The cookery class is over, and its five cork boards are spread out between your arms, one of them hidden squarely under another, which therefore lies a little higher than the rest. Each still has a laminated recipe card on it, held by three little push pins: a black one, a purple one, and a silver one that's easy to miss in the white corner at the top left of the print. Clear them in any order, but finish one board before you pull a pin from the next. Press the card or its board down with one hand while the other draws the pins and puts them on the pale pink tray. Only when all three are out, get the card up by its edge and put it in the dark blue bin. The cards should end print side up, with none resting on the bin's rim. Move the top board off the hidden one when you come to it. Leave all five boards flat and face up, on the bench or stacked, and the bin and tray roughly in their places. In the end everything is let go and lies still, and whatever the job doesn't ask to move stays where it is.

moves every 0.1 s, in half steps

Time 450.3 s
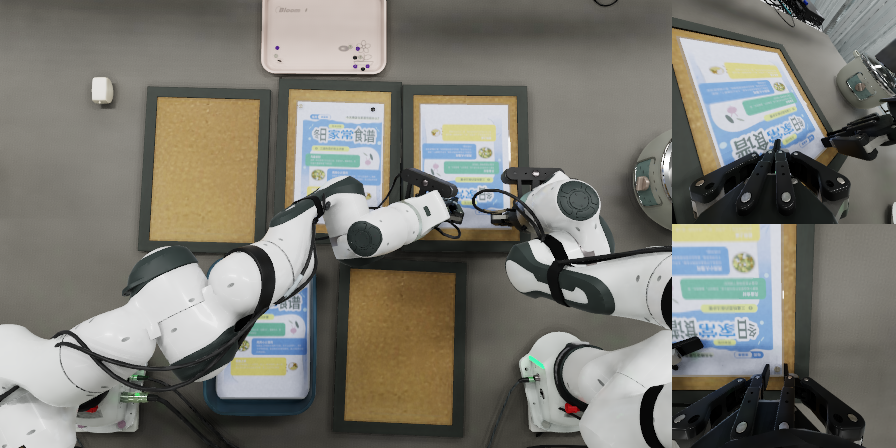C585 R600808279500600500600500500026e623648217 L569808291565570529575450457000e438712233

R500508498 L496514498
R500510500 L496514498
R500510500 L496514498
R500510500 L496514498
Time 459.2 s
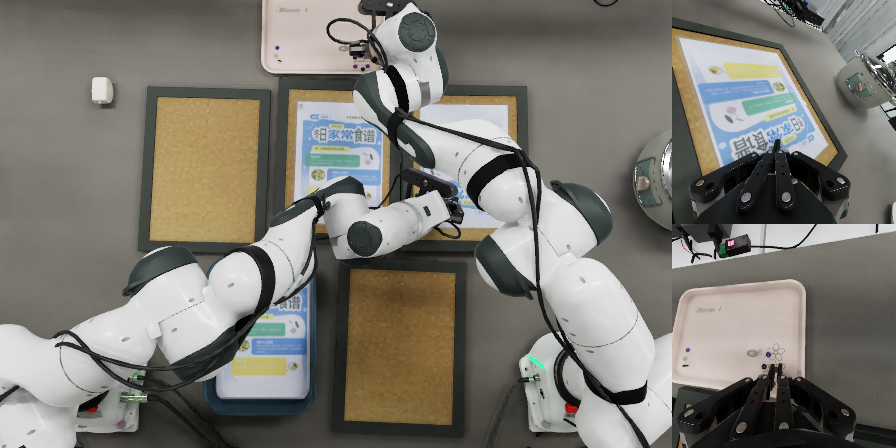C585 R517810382481594529598518505009e582712262 L570808291565570530575450457000e438712233

R502478530506504504491 L496514498
R502476530506504504491 L496514498
R504476530506504504491 L496514498
R504476530508504502491 L496514498
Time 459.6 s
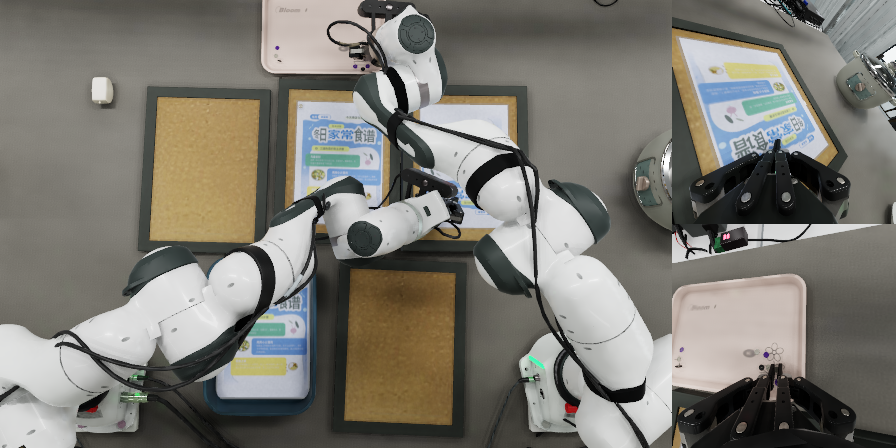C585 R517813382481594528598518504009e582714263 L570808291565570530575450457000e438712233

R502474530508504502491 L496514498
R502474530508504502491 L496514498
R504472530508504502491 L496514498
R504474528508504502491 L496514498
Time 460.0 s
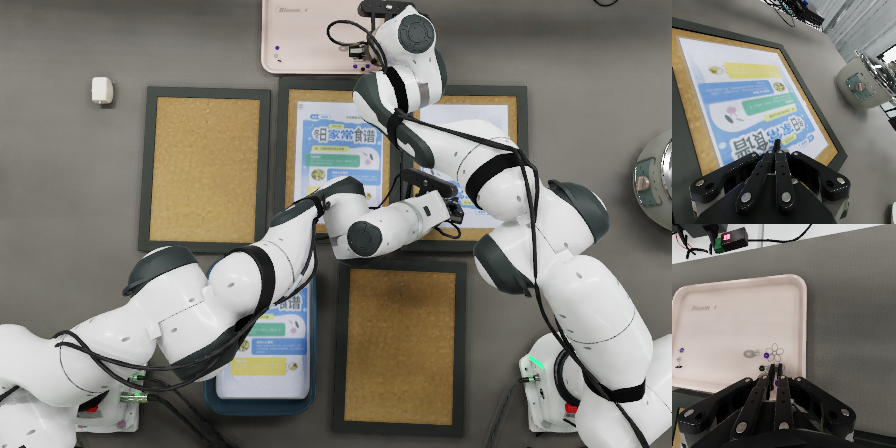C585 R517813382481594528598519505009e582715263 L570808291565570530575450457000e438712233

R504474528508504502491 L496514498
R504472528508504502491 L496514498
R504474526506504502491 L496514498
R504476520504504500491 L496514498
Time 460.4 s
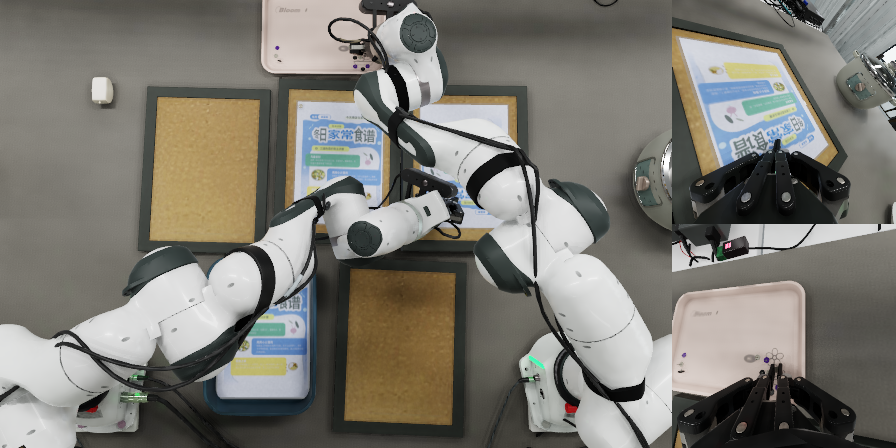C585 R517812385480593531598520504009e582715263 L570808291565570530575450457000e438712233

R502480512 L496514498
R502488504 L496514498
R502496498 L496514498
R504502494 L496514498
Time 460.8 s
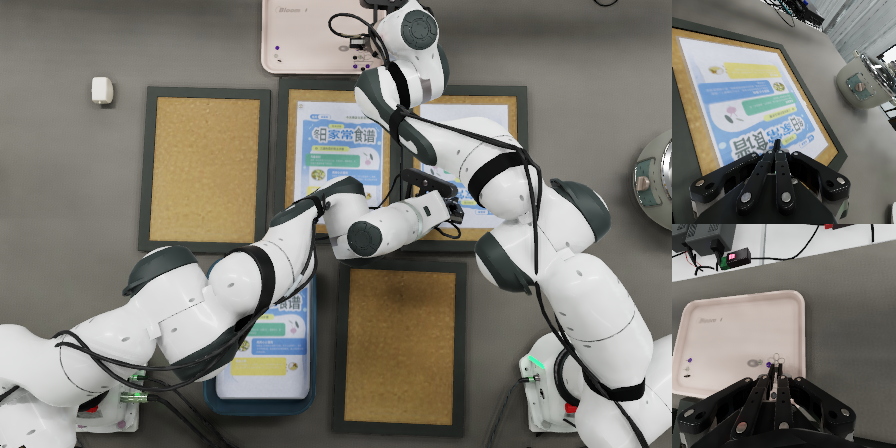C585 R517810386480592532598520503009e583716264 L570808291565570530575450457000e438712233

R504502494 L496514498
R502502494 L496514498
R502502494 L496514498
L496514498
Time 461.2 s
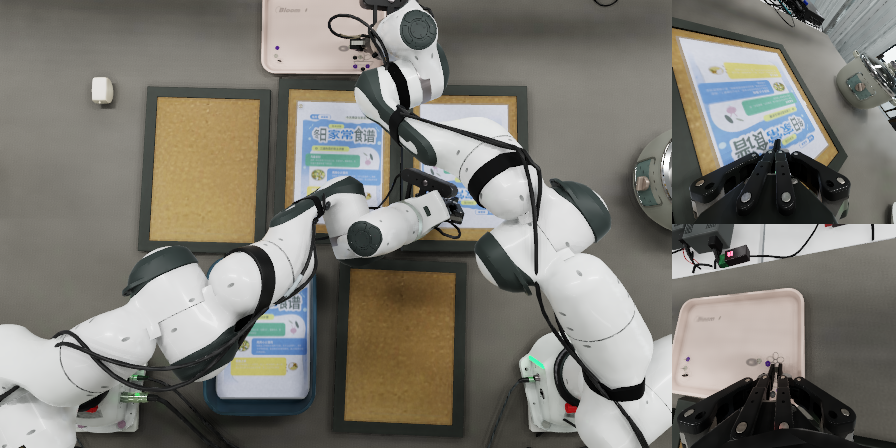C585 R517810386481593532598520503009e583716264 L570808291565570530575450457000e438712233

L496514498
L496514498
L496514498
L496514498
R502500500500500500517 L494500498
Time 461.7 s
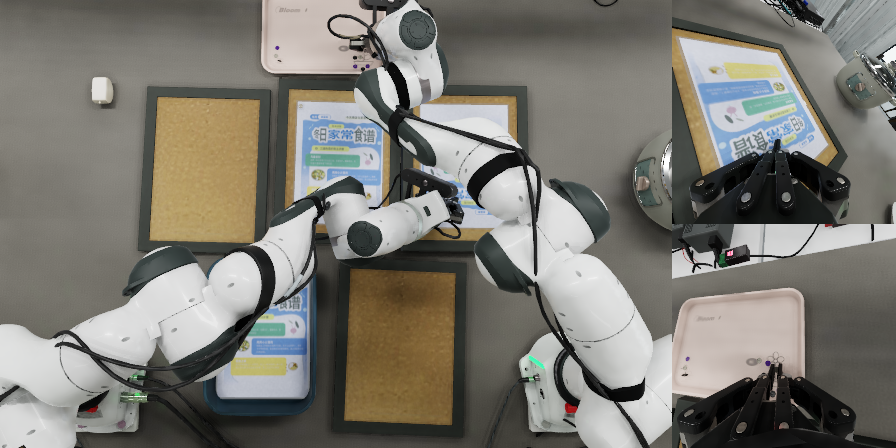C585 R517810386481593532598519503009e582715264 L570808291565570530575450457000e438712233

R502500500500500500517 L492488496
R502500498500500500517 L474470488
R500500498500500500507 L456454480
R500486498 L436442480494494500500
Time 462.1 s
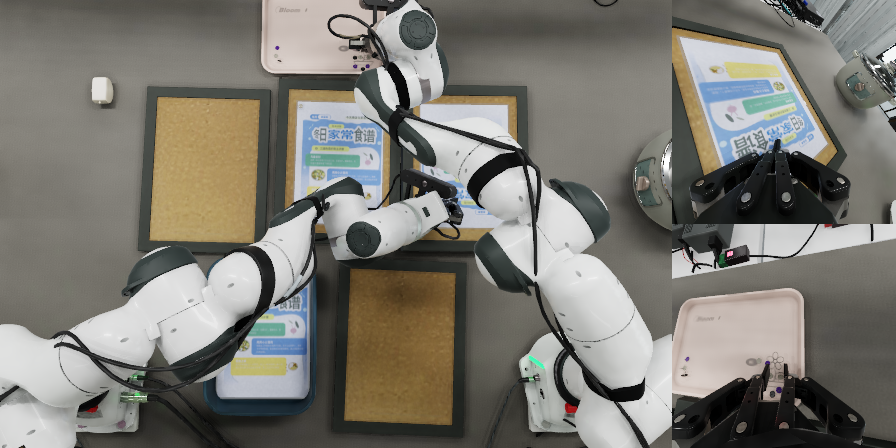C585 R517810386481593532598519503026e582715264 L569808291565570529575449457000e438711233

R500472498 L420432486490488498500
R504448494 L414432506484476494500
R506424490 L412438522478466490500
R520414468494502500500 L418448530474462488500
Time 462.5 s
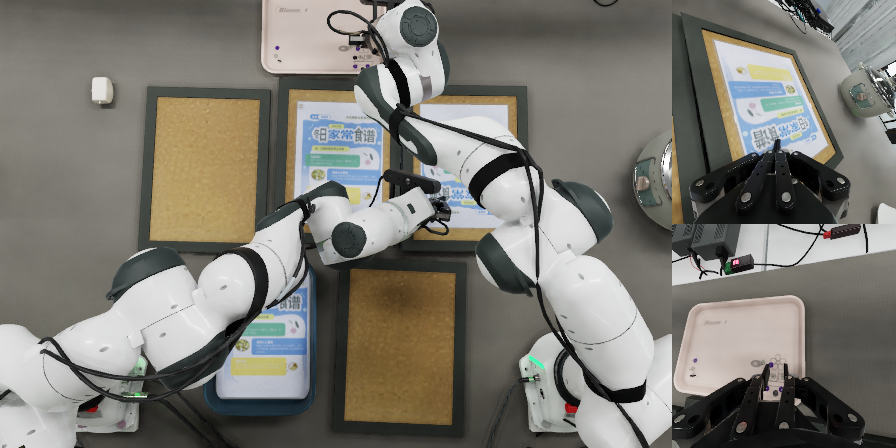C585 R517804387481592533598519503026e582712263 L560804292564571531577444469000e436702232

R532414446492504498500 L428456532474462486500
R538424434490504498500 L438460528476466486500
R548444414488504496500 L446460526478468486500
R555462402488504496500 L450460524478470486500
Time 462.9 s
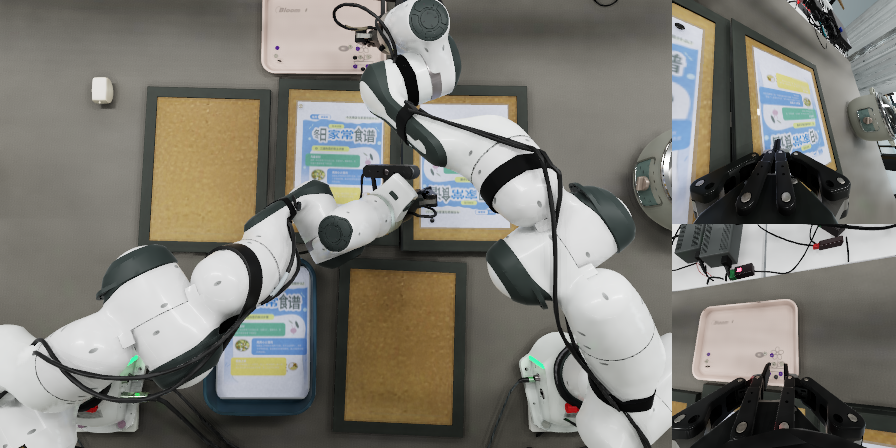C585 R521794381482594531598518500026e583698259 L553804297562571534578438489000e434699233

R561476394488506496500 L454458522478470486500
R550482410490504498500 L462456514482476488500
R550484410492504498500 L462456512482476488500
R550486410494504498500 L462454514482476486500
